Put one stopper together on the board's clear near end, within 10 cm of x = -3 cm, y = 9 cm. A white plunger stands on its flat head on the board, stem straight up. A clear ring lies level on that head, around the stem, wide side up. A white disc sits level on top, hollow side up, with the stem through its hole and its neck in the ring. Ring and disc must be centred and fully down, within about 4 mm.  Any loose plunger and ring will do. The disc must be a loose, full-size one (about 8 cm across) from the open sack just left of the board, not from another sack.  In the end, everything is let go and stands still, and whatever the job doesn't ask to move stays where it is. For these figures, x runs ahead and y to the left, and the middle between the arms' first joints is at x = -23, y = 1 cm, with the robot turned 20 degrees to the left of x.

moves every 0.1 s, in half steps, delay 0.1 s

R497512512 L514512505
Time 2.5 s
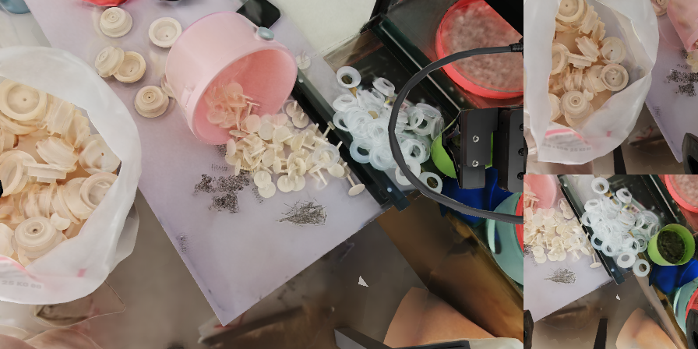C574 R554595287493588547599503510098 L420595272493589546599501513098

R494522524498500502500 L527524510498498500500
R491536537496502502500 L545536517498496500489
R487544547496502504500 L553538520500490500489
R487548547496502504500 L553538518500488500495
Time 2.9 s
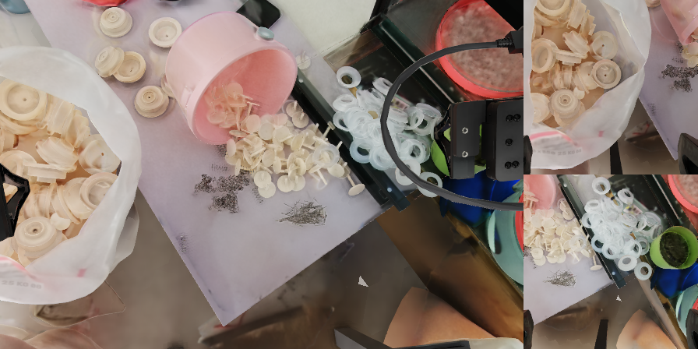C574 R553601292492589545599504511098 L427602275495590542599500510088

R486548549494504504493 L551540518500484500491
R484548551494504504493 L551540520500484500491
R484552555496504504500 L553544522500482500500
R489538537496504504500 L535530517500484500500
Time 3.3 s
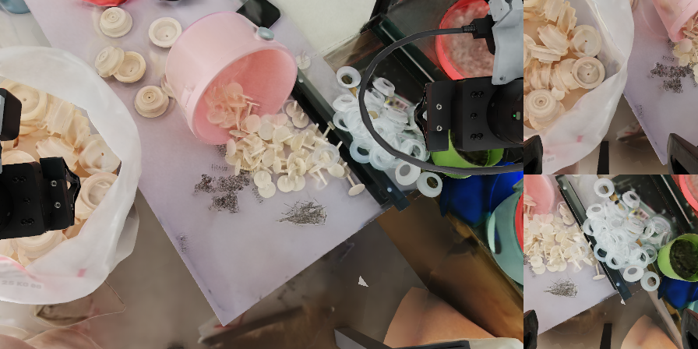C574 R551609300490590542599506510092 L438610278495591540599500512079

R489538535496504504500 L535536519498484500491
R487540545498504504500 L542540525500486500491
R484550555496504504500 L554550528498486500500
R487542537494504504500 L537538519498486500500
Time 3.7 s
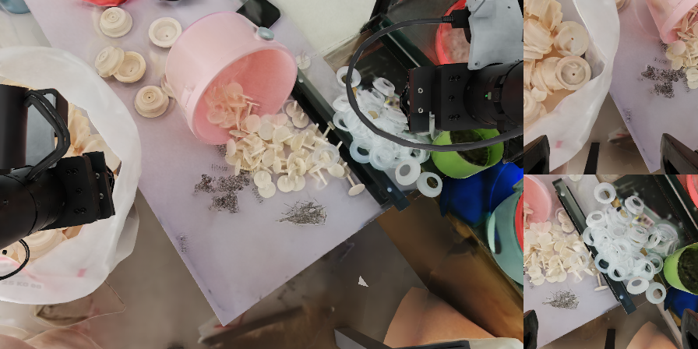C574 R550615306490591541599507509092 L444616280494592539599500516071

R487540537494504504494 L537538519498486500492
R485540545498502502494 L544538523500486500492
R482548557496502504500 L558550526498488500500
R487536541 L539540519498488502500
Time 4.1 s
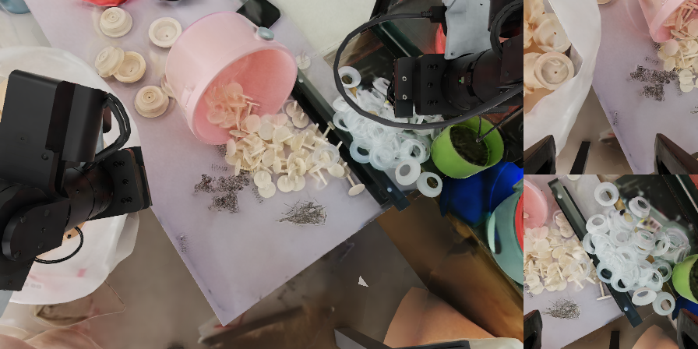C574 R548623313489592537599509507087 L452623283493593536598500519063

R487530545 L539538519498488502491
R484522557504504502500 L544540525500488500491
R481534565502504504500 L558550528498490500495
R486522553 L541538521498490500500
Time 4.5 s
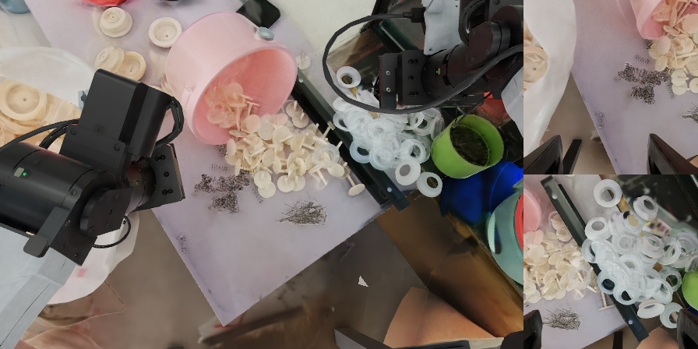C574 R547632319488594533599510506087 L460631286492594533598500522054

R486518555504502504493 L541536521500490500491
R483514565506502504493 L548536528502488500492
R481526575504502504500 L562546531500490500500
R482520555 L546530527502490500500
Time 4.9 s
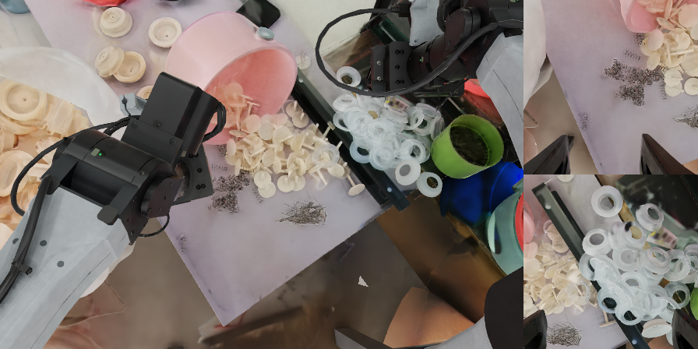C574 R546641327488595530599512504080 L469642288490596527597503525046

R482520555504502504500 L550520534506490496491
R481518563506502504500 L557516542508490497491
R479526573504502506500 L571530545506490496500
R480522555502502506500 L554522534506492496500
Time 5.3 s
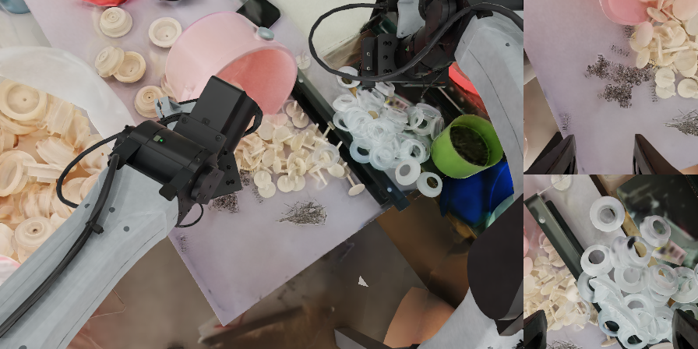C574 R544648334487595528599512503080 L477649291490597524596503528037

R478522553502502506492 L552522534506490496491
R476520556504502506492 L559522540506490496490
R475526562501502508500 L571534543504490496495
R476542558499502508500 L569546539502490496493
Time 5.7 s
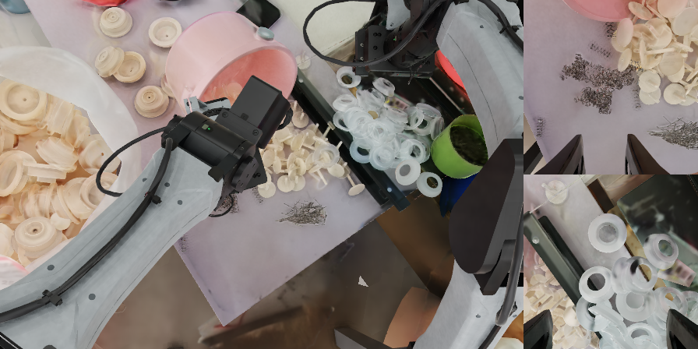C574 R543653340487596526599513501073 L484655294489597522595504531028

R476548558501502508500 L565548539502488494494
R477530542504500506500 L548526534504490494500
R477526540506500506500 L540530531506494494500
R479522543508498507500 L536530531508496495500
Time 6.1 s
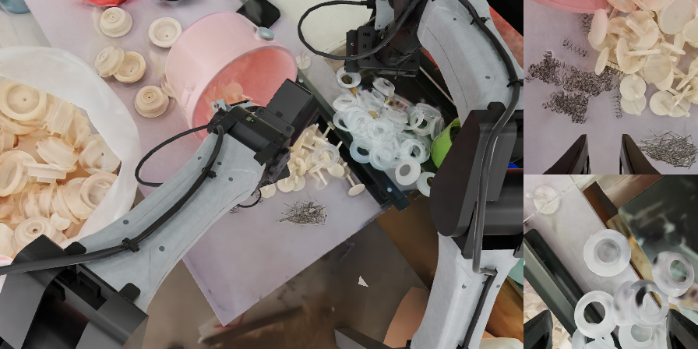C574 R542663346486596523599514499073 L491664298488597520594504535022

R481526543508498505500 L534538529506498496500
R482518531506498504500 L527526520
R482514527506498504500 L523518520506500496500
R482508529510498505500 L520514524508500495500
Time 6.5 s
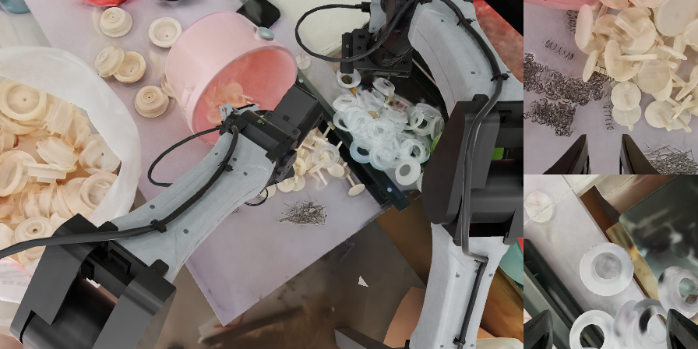C574 R542669348486596523599514500073 L493671299488597519593505535022

R482508529510500505500 L517518521506500496500
R482512521506500504500 L511522513
R483518515 L509522511
R483520515 L507520513
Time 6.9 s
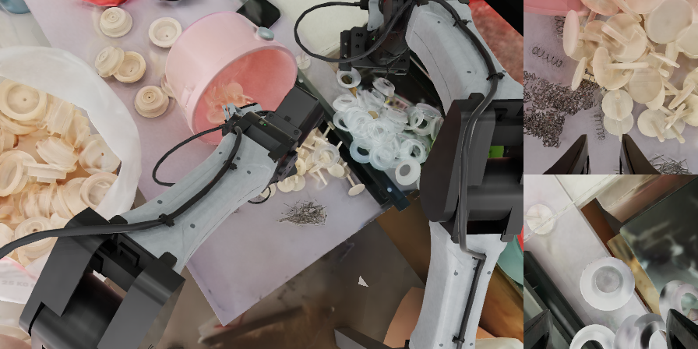C574 R541670351486596526599515500073 L494674301489597521593503536022

R485518515 L507520513
R485514517 L505522510
R485508517 L504520506
R485506515 L502514506
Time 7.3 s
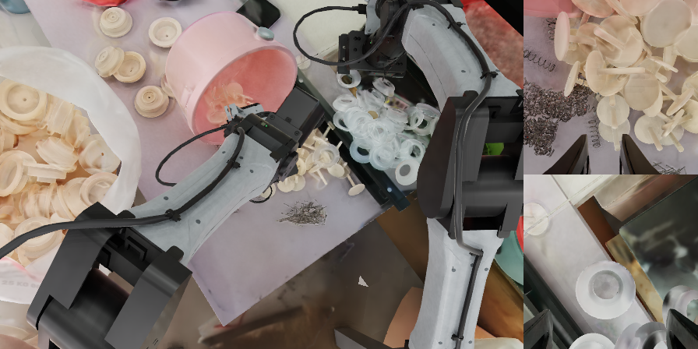C574 R541673351486596525599515499073 L495676302490597522593502536022

R485502515 L502510506
R485498515504498504500 L502510504
R485496515504498504500 L502510504
R485496515504498504500 L502510504
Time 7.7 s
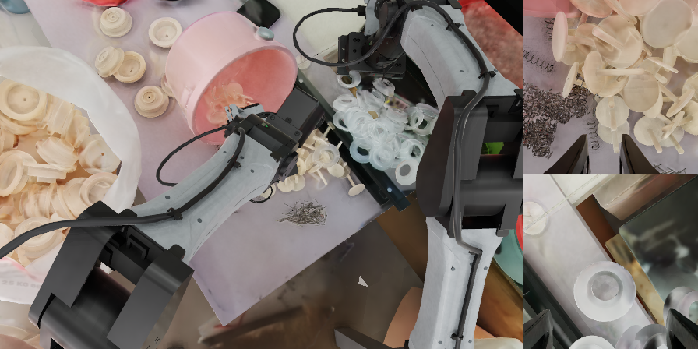C574 R541674351486596525599515500073 L495676302490597522593502536022

R485496513 L500508502
R489494509
R496496506
R500498504
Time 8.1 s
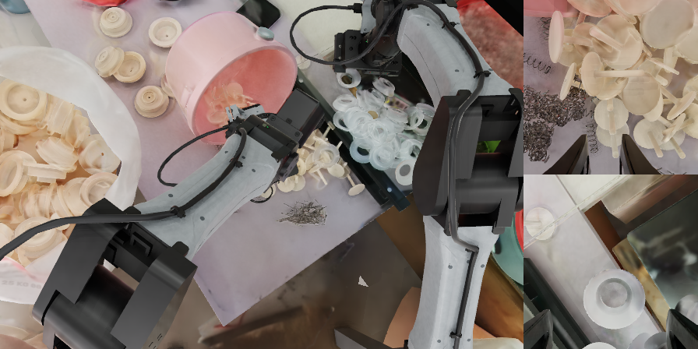C574 R539674353484595526599516501073 L495677303490597522593502536022

hold
hold
hold
hold
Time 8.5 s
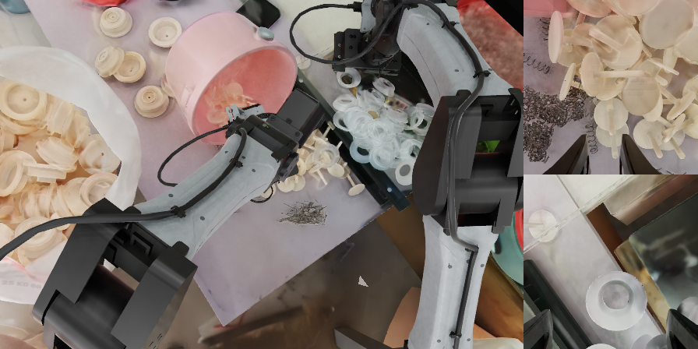C574 R539674353484595526599517501073 L495677303490597522593502536022

L502504500
L504508500498500498500
L506520498
L510528499496500496500
L510532497494500496500
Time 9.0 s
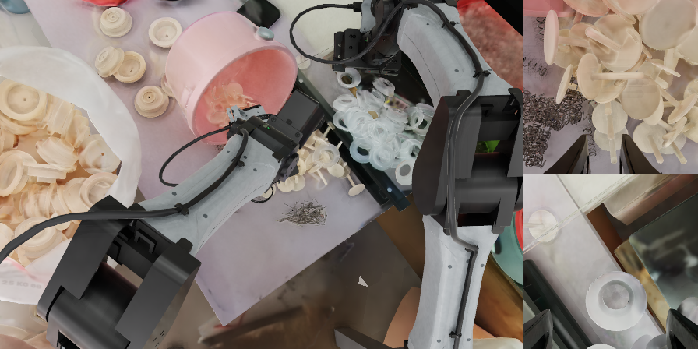C574 R539674353484595526599517501073 L495679303490597522593502536022

L508530495492500495500
L508526495494500496500
L508514499
L508510499
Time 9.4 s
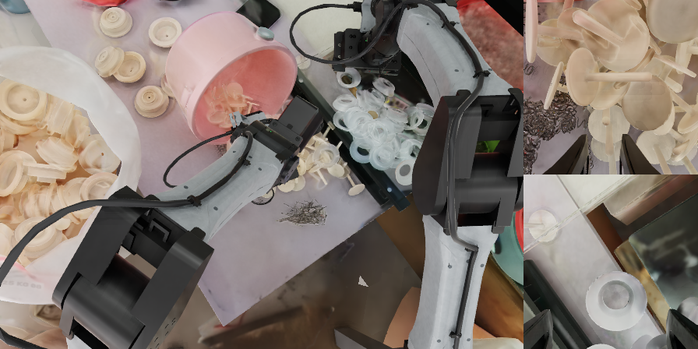C574 R539674353484595526599517501073 L496685302490598520594502535022

L506512496
L504516494
L503520492494500498500
L501520492494500500500
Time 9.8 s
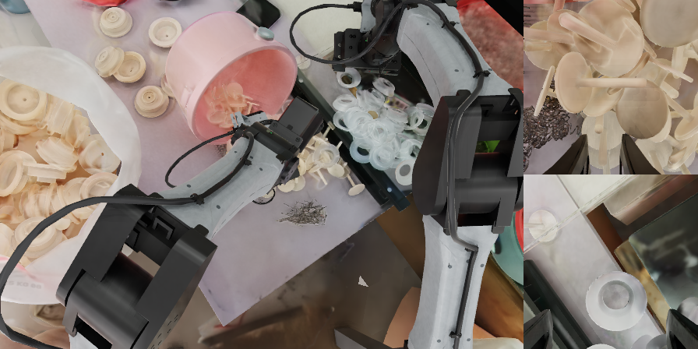C574 R539674353484595526599517501073 L496686303491597520594501535022

L503516492
L504512494
L506500498
L508498499
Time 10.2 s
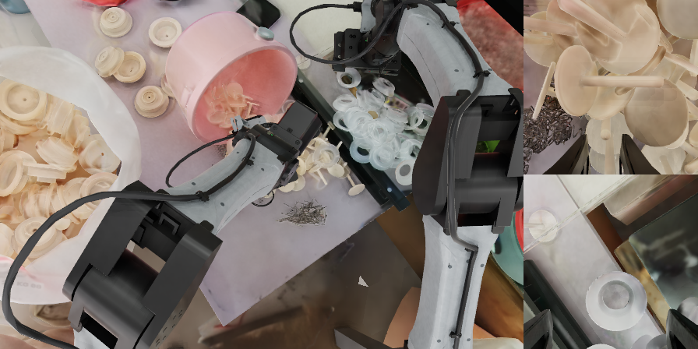C574 R539674353484595526599517501073 L496688302490598519593503535022

L508498499
L506498500
L506498500
L506498500
L504496502
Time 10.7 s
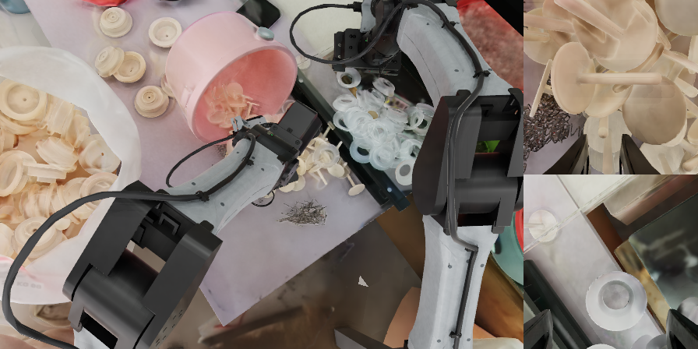C574 R539674353484595526599517501073 L496689302491598518594503535022

L502496502
L502496504
L502496502
L502496502
L502496502
L502496504
L502496504
L502496504500500498479
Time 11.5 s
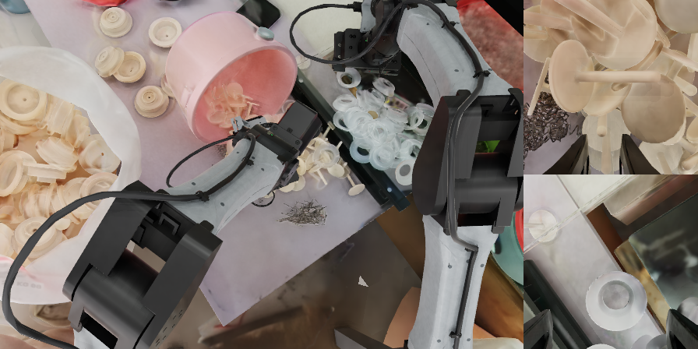C574 R539674353484595526599517501073 L496689302491598518594502535022

L502496504500500498479
L502498502500500500495
hold
hold
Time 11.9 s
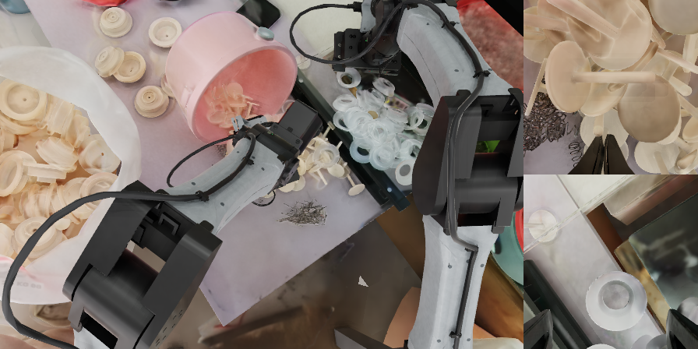C574 R539674353484595526599517501073 L497688302492598518594501535004

hold
L496486502504500498498
L496474504506500496498
L488462499506500496498
L480450495506500496498
L475430490508500497498
L471418490506500496498
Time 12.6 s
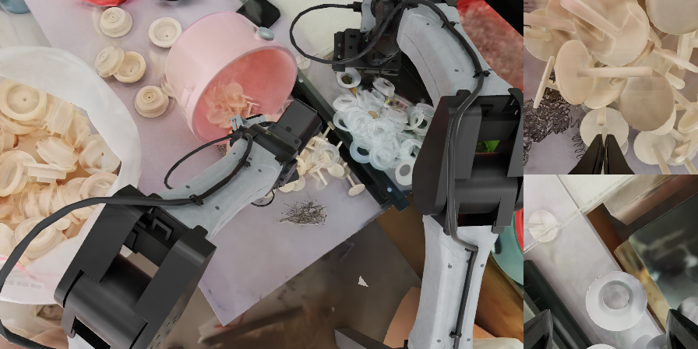C574 R539674353484595526599517501073 L496685302493598519593500536004

L467432462
L462450437502502502498
L467470433
L471484428500500506498
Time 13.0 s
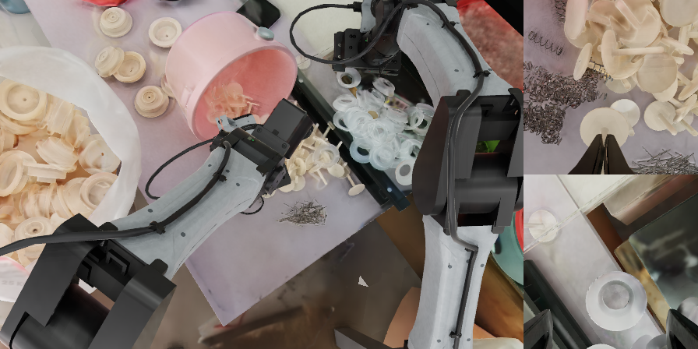C574 R539674353484595526599517501073 L492675296494598520593498536004

L478492418
L479496408
L483494437
L480500438504498504498
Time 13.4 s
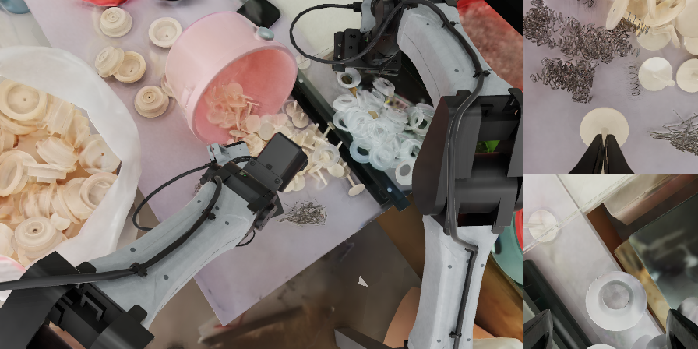C574 R539674353484595526599517501073 L489675282492598519594501535004

L477510432504498504498
L476508438502500506498
R502506500 L483524459
R502510500 L487536481
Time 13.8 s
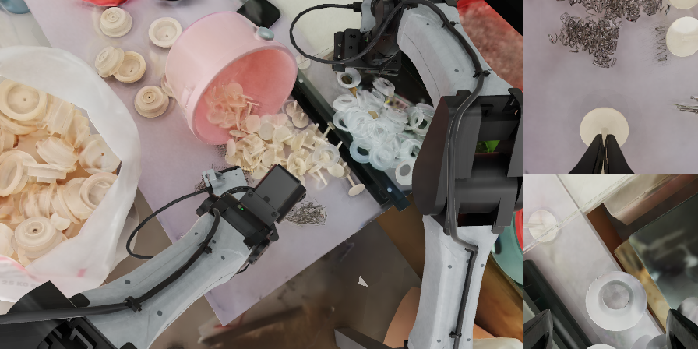C574 R539674353484595526599517501073 L487678275491598518594502535004

R502514500500500502500 L485542479
R502524498498500502500 L482548477497500508498
R500534494496500504500 L480548476495500510498
R500538494494500504500 L479544478497500508498
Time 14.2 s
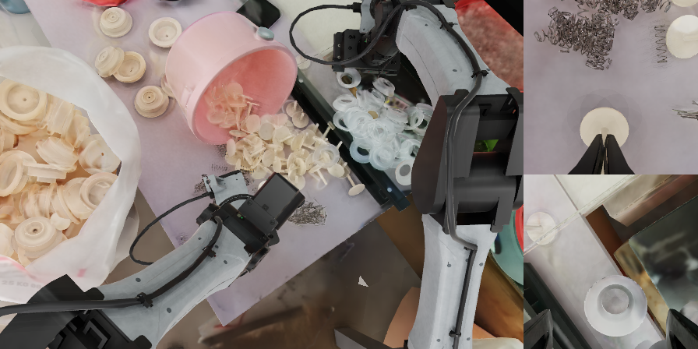C574 R539675353484595526599517501073 L488682275493598521593499536004

R499534492494500504500 L481534481497500508498
R498526494 L481528479497500508498
R496518498 L481526481497502508498
R496516498 L483524483499502508498
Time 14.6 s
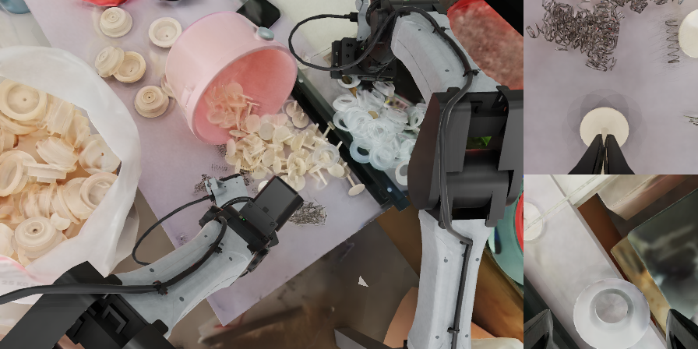C574 R539680353484596524599516500073 L488686275493598521593499536004

R494522494496500504500 L481526481497502508498
R495526490494500504500 L481524479497502508498
R495524490494500504500 L481520479497502508498
R494510494 L481516481497502508498
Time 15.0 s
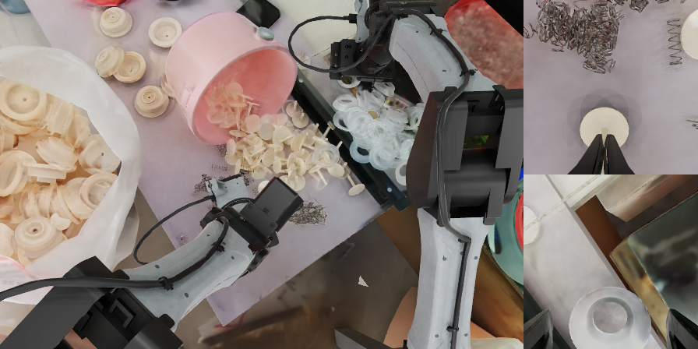C574 R539683353484596523599516500073 L488687275493598521593499536004

R494500496 L481514481497502508498
R494500496 L481516481497502508498
R494500496 L485512485498502506498
R496500496 L493506491
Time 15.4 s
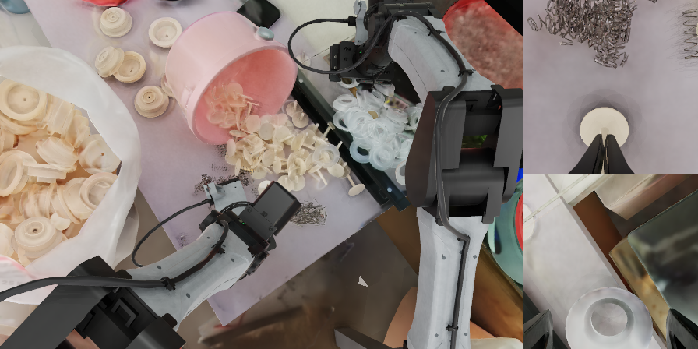C574 R539684353483596523599517500073 L486689273490598519593502536004

R496500496 L496502498
hold
hold
hold
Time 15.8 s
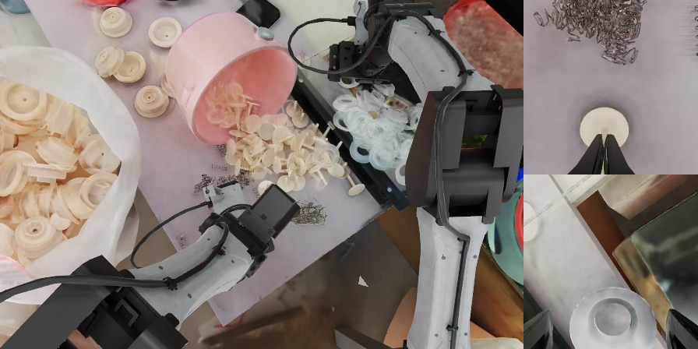C574 R539683353482596523598518500073 L485689272490598519593503536004

hold
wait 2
R500500498500500500467 L500500500500500500530
R500498498500500500467 L500500500500500500530
R500498500500500500484 L500500500500500500518
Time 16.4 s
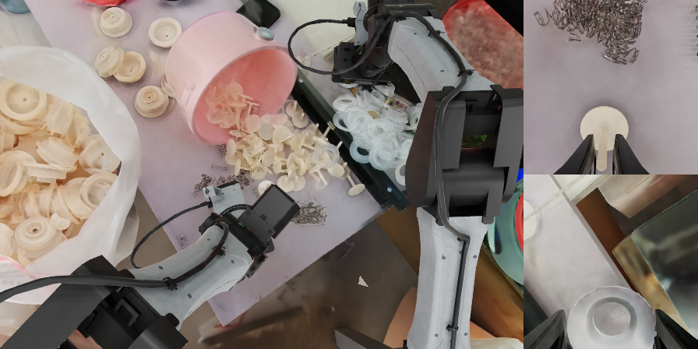C574 R539684352482596522598518500053 L485689272490598519593503536023

R500496502502500500491
R500496502502500500491
R500496502502500500491
R501476510506500500490 L504486504504500498500
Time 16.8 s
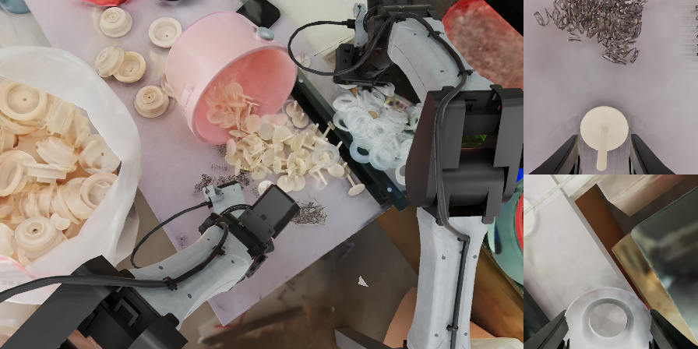C574 R539684352482596522598518500049 L485689272490598519593503536032

R501460516508500501490 L508472507506500494500
R502444522510498499490 L508458507506500494500
R504428526512498501490 L509442509509500493500
R504400532514500501490 L505422508509500493500
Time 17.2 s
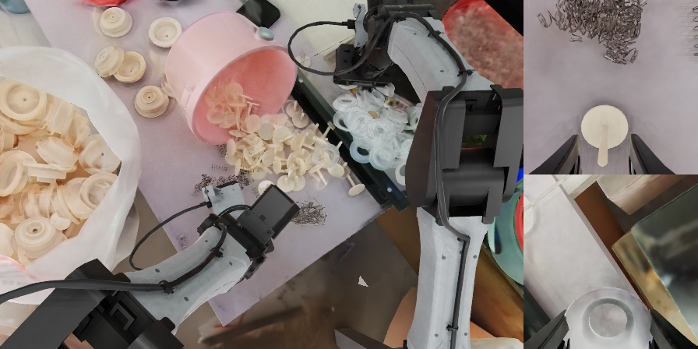C574 R539684351482596520598518500049 L485687273491597520593502536032

R504378534516500499490 L502408506508500495500
R495376512516500499490 L489404507504496496500
R485384487516500499490 L481402515504492496500
R484410473512500499490 L486416523506492494500
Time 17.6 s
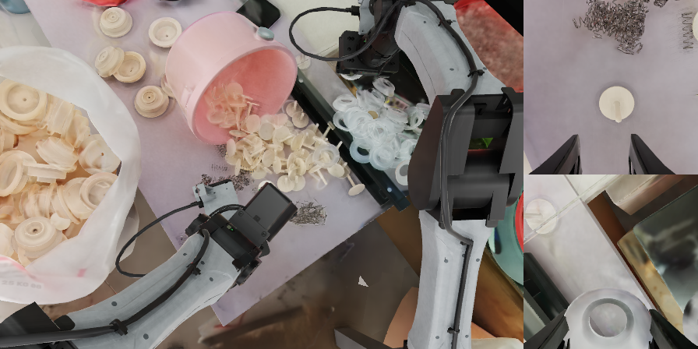C574 R539673351482596521598518500049 L483677270489598519593503536032

R475446454506500498490 L480424529506486494500
R464476437 L468430526502482496500
R459488423 L460430525500478496500
R470482446 L476438528505482492500
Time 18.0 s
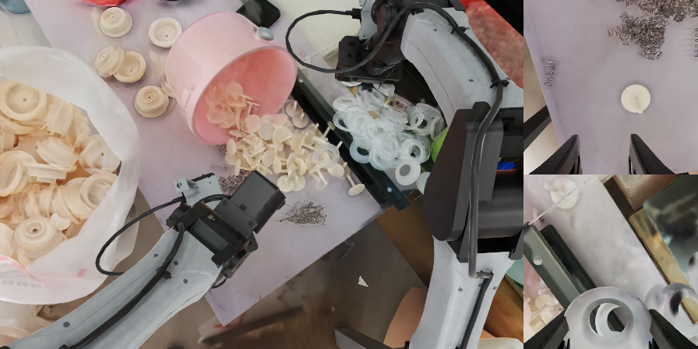C574 R535667342481596523598519500049 L477669270485598515591507541032

R474476450504500498490 L474436526505480492496
R472476446 L464434521502478494500
R467480431502500496490 L454426523502474494500
R472478450 L472436524507478492500
